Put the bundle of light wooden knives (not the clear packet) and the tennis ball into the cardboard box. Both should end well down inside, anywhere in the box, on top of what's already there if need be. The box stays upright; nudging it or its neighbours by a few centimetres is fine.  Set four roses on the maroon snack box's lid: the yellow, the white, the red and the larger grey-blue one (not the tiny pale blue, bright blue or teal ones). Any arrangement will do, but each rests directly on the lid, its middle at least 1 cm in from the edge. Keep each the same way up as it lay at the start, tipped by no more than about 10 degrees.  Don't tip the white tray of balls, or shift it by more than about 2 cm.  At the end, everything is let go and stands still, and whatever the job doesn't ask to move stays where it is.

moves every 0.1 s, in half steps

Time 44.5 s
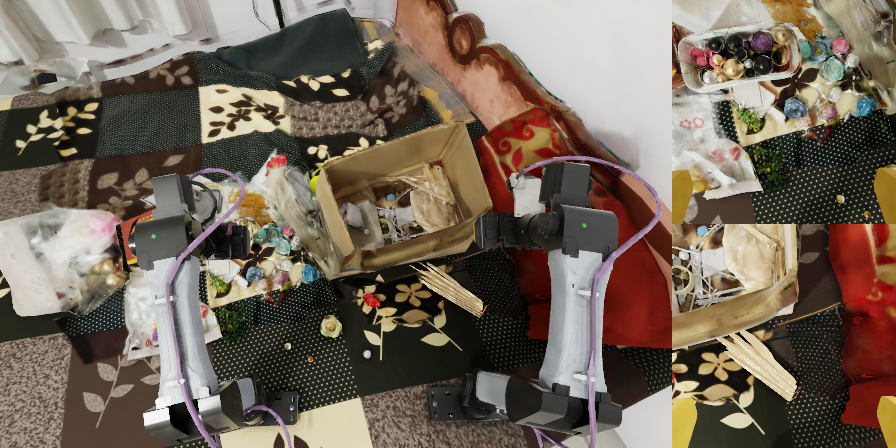C558 R584668352499586552600499504093 L438670346500588548600498502093

R496522500501480497500
R491544499500462496500
R486580493499438492489
R485592491504422490489
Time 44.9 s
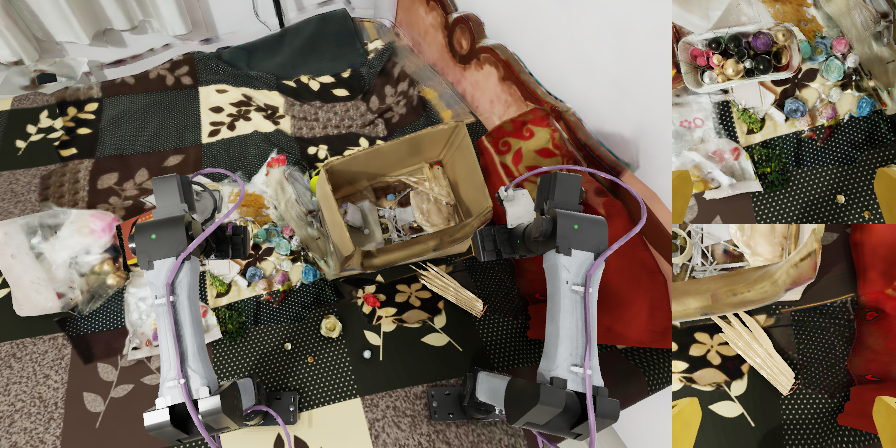C558 R584680350493589544598498520085 L438670346500588548600498502093

R486612486504412488484
R488626486503404486489
R489638485497406488494
R492646482494410492500
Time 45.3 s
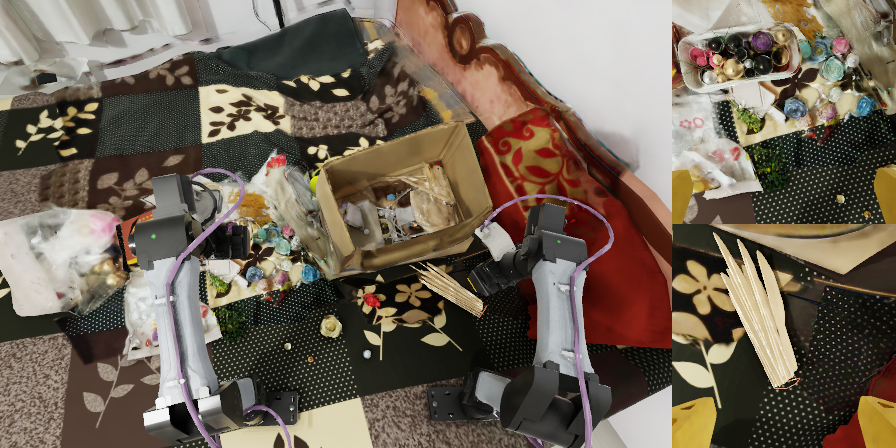C558 R584704343482594530582498557072 L438670346500588548600498502093

R501630480490426491500
R508618477485440491500
R506578482491458493500
R505552485492474497500
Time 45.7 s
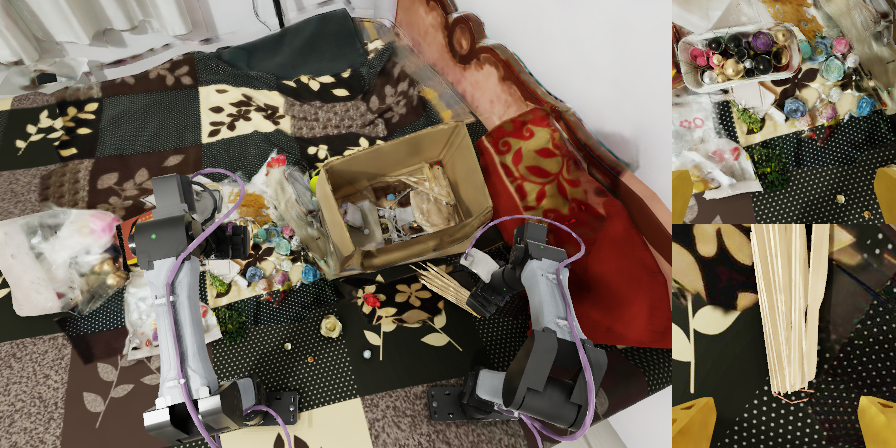C558 R584722338478596515563502577072 L438670346500588548600498502093

R502524488494488500500
R500512489494498502500
R498498494499500503500
R496490500502500504500
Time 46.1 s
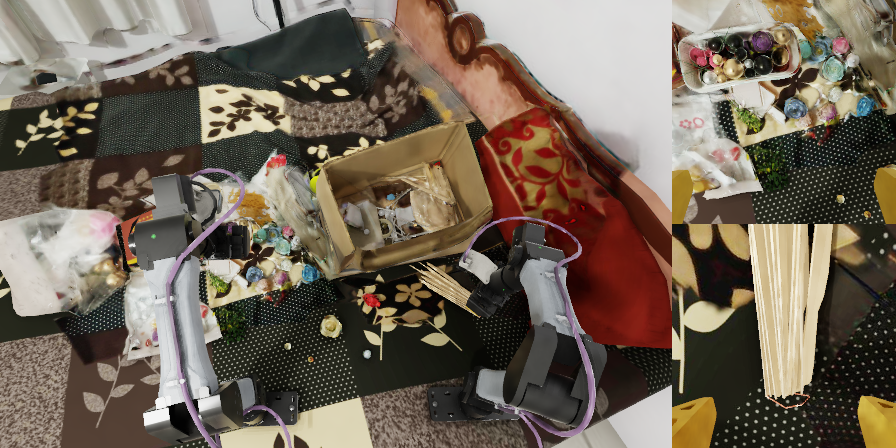C558 R584724339478596516561501579072 L438670346500588548600498502093

R496490500
R495492498
R495492498
R495492498
R495492498
R495492498
R495492498
R495492498
R495492498
R495492498
R497492497
R497492497
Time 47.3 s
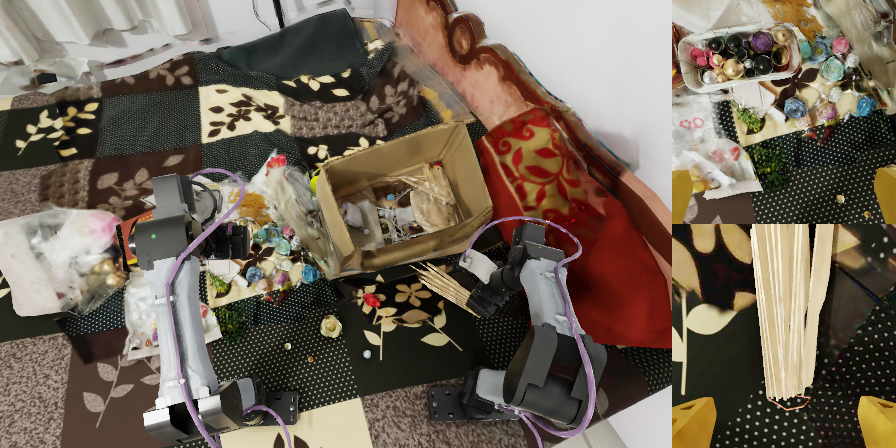C558 R584724339477596516561501579072 L438670346500588548600498502093

R499494498
R499496498
hold
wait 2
R495528509499502498500
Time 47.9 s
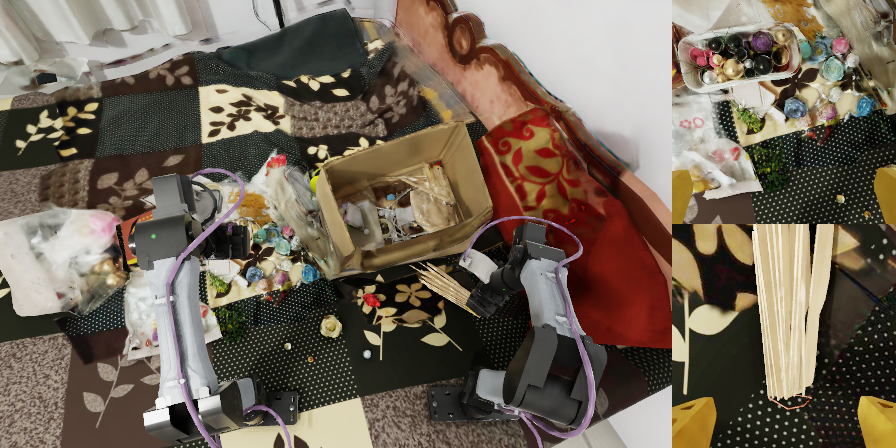C558 R584723339477596516561502579072 L438670346500588548600498502093

R487560516497506499500
R481592527501506497500
R474616532
R477610529
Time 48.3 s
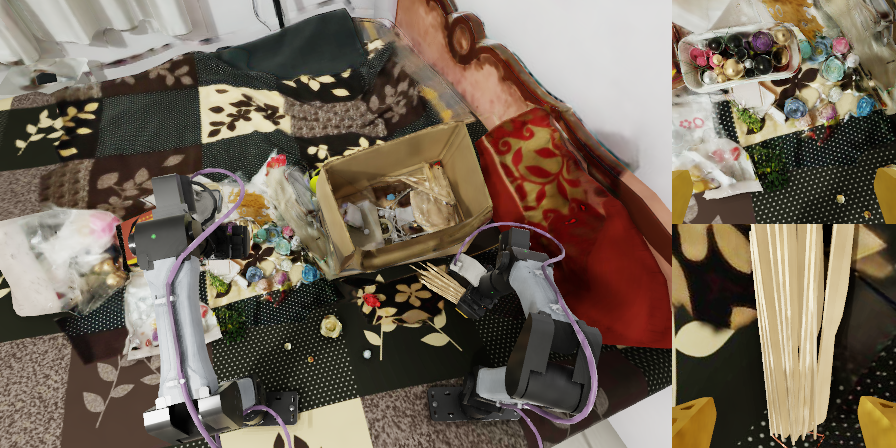C558 R580734340476596514562504579072 L438670346500588548600499502093

R483596527502502495500
R492572518502502495500
R495560509
R498548501498502494500
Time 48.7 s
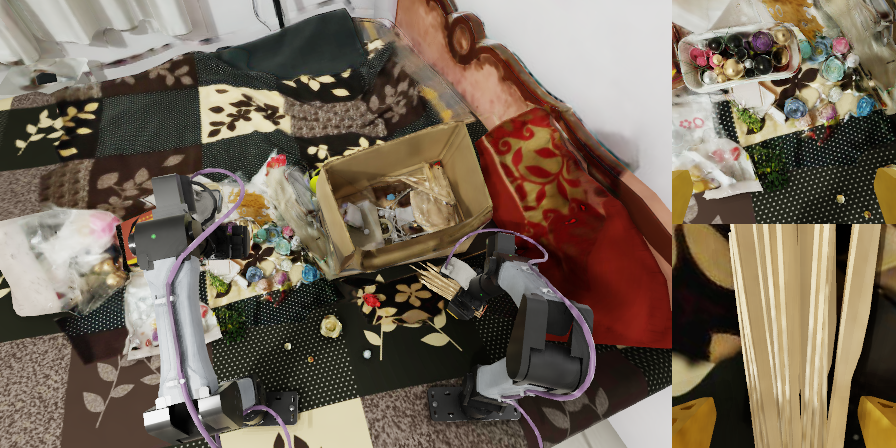C558 R578742343476596514562504579072 L438670346500588548600498502093

R498544494
R498542494496500495500
R498542490496500495500
R497538488494500496500
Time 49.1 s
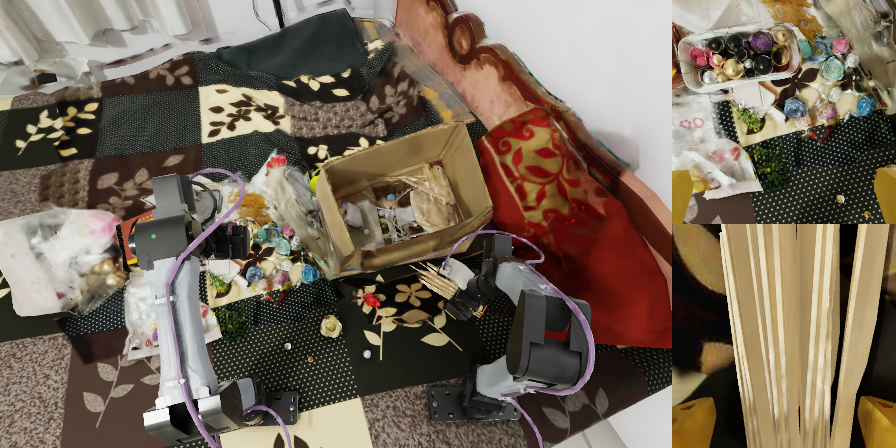C558 R577744343476596515562503579072 L438670346500588548600498502093

R498532486494500496500
R500520496497500497500
R504510505500500496500
R504510505500500496460
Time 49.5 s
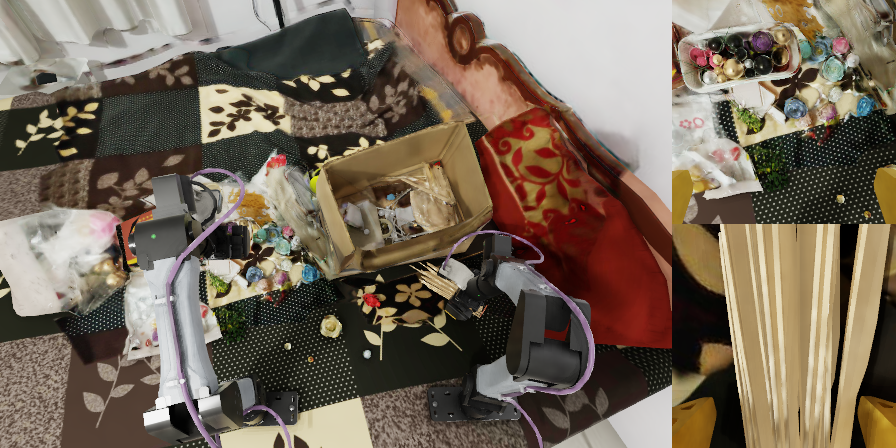C558 R577744343476596515561503579064 L438670346500588548600498502093

R505510507502500495460
R503510507502500495460
R503510507502500495460
R505510507502500495460
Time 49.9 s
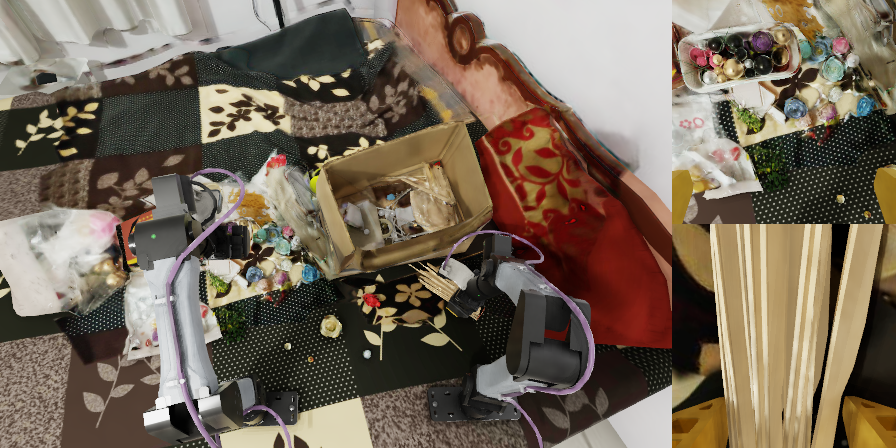C558 R577744343476596515561503579056 L438670346500588548600498502093

R504488490499498498490
R506466472496498500490
R504444462494496502490
R502430458496496506490
R500444470498496505490
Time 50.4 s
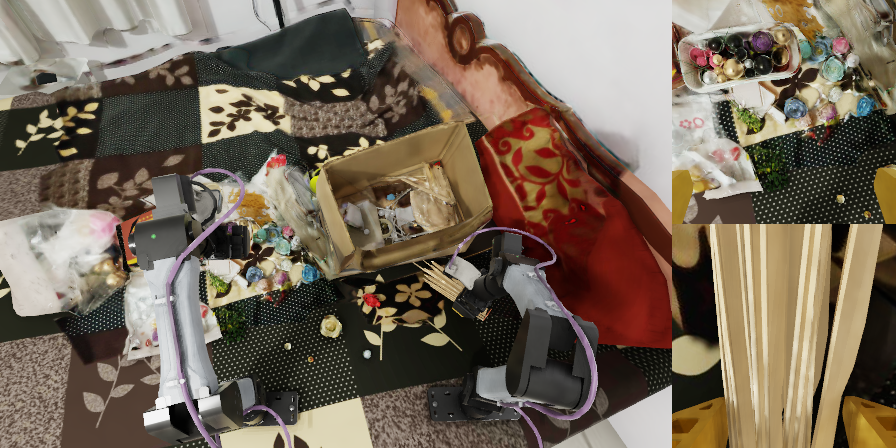C558 R579735340475596516562503578056 L438670346500588548600499502093

R496462476497496503490
R497484486
R496496495498496501490
R502506504501498497490
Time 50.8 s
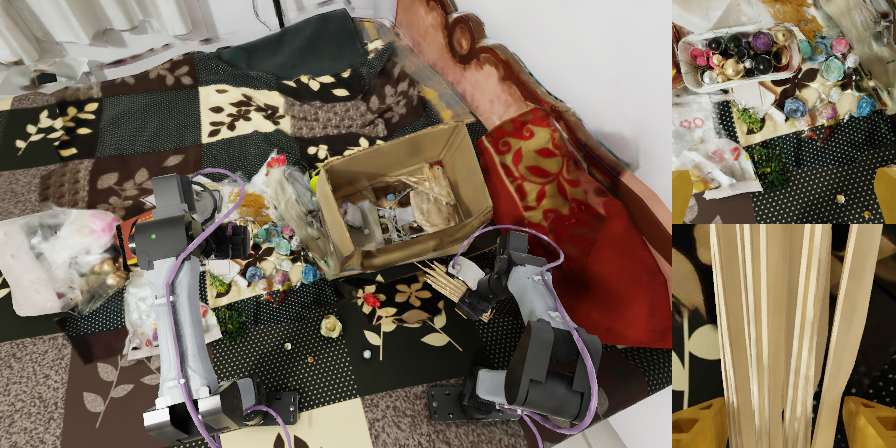C558 R579732338475596515562504579056 L438670346500588548600499502093

R507514506501500493490
R507514506501500493490
R507514506501500493490
R507514506501500493490
R507514506501500493490
R505514502
